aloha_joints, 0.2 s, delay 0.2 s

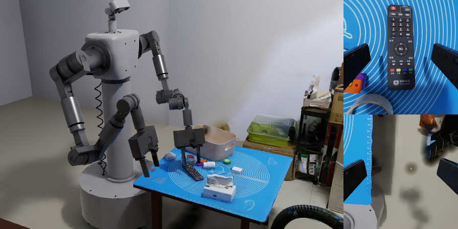R joints 121 -70 -82 -114 21 131 3, 398 -437 183, 26 -2 -97, -4 -100 1, 94. L joints -115 -112 156 -68 -10 75 -29, 480 -97 63, 21 -32 -92, -66 -74 10, 80. Camera 941 -1679 931, -32 88 -34, 94 34 0
[-2.011, -1.948, 2.723, -1.183, -0.169, 1.313, -0.505, 0.86, 2.108, -1.227, -1.434, -1.996, 0.365, 2.294, 0.048, 1.00]

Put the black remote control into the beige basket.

[-1.982, -1.969, 2.689, -1.130, -0.131, 1.273, -0.470, 0.78, 2.108, -1.227, -1.434, -1.996, 0.365, 2.294, 0.048, 1.00]
